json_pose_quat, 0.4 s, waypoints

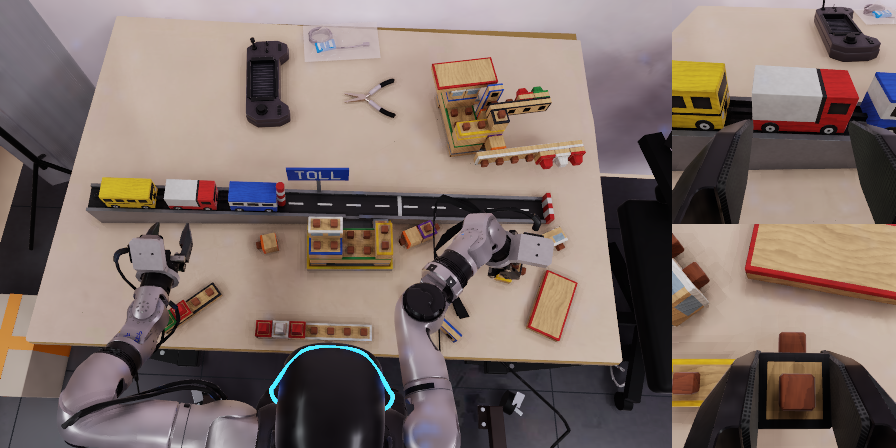R 315 -340 62, -14 -62 -77, -98 21 0, 31. L 331 308 144, 97 2 -26, 2 -100 0, 51. Camera 49 -6 985, 34 2 -94, 6 -100 0
{"right": {"position": [0.315, -0.340, 0.062], "rotation": [0.263, 0.592, -0.732, 0.210], "gripper": 0.031}, "left": {"position": [0.331, 0.308, 0.144], "rotation": [0.006, -0.794, -0.010, -0.608], "gripper": 0.051}}

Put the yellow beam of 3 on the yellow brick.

{"right": {"position": [0.316, -0.338, 0.057], "rotation": [0.262, 0.597, -0.728, 0.212], "gripper": 0.000}}
